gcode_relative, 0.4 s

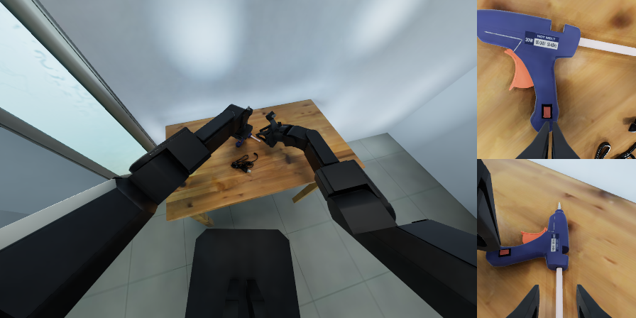R 664 -71 68, 51 69 -51, 80 -60 0, 29. L 642 21 55, 15 -9 -98, -49 -87 1, 2. Base. Camera 218 25 585, 51 1 -86, 1 -100 0

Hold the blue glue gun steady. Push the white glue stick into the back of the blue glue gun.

T1 G91 G1 X-4.4 Y-8.3 Z-5.4 A-0.2 B0.5 C-0.4 S30.4
T2 G91 G1 X-0.5 Y2.0 Z-2.7 A0.3 B0.2 C0.2 S4.0
